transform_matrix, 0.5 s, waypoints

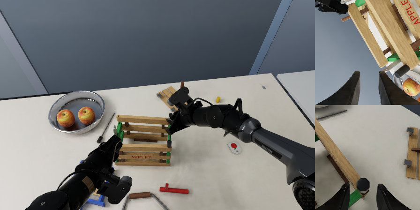R 432 -91 160, 52 46 -72, 65 -76 -1, 30. L 288 95 237, 77 -39 -51, -24 56 -79, 23. Camera 0 7 746, 65 -7 -76, -10 -99 0
right matrix: 0.551 0.651 0.522 0.432 0.465 -0.759 0.455 -0.091 0.693 -0.008 -0.721 0.160; gripper: 0.030
left matrix: -0.594 -0.242 0.767 0.288 -0.731 0.561 -0.389 0.095 -0.336 -0.792 -0.510 0.237; gripper: 0.023

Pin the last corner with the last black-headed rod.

right matrix: 0.545 0.659 0.518 0.418 0.467 -0.752 0.466 -0.102 0.696 -0.012 -0.718 0.178
left matrix: -0.208 -0.556 0.805 0.338 -0.969 0.004 -0.247 0.148 0.134 -0.831 -0.539 0.239
